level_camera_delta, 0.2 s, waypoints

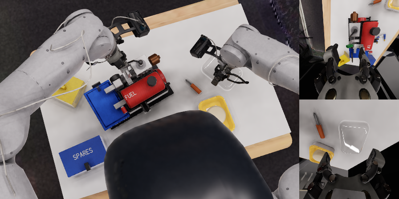R 249 1207 344, -1 100 0, 59 0 81, 116. L -84 1031 337, 23 96 13, 51 -1 -86, 59. Camera 1270, 0 98 20, 100 0 0

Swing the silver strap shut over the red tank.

R505503509499508499501 L487505507500500500501
